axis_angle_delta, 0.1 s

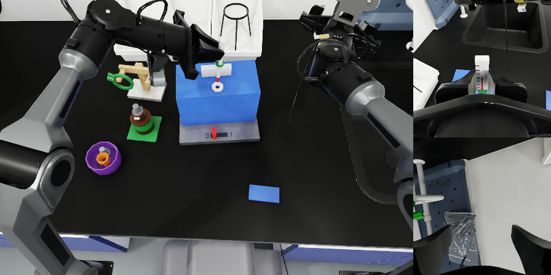R 528 -252 275, 90 -35 -27, 40 91 13, 86. L 425 21 282, 23 -84 -50, -97 -23 -6, 15. Camera -9 4 697, 48 6 -87, 4 -100 -4

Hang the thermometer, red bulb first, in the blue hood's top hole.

right position: 0.0 0.0 0.0; rotation: 0.16 0.13 -0.98 0.1; gripper: 8.6
left position: 1.1 0.4 -1.6; rotation: -0.22 0.81 0.54 3.8; gripper: 0.0
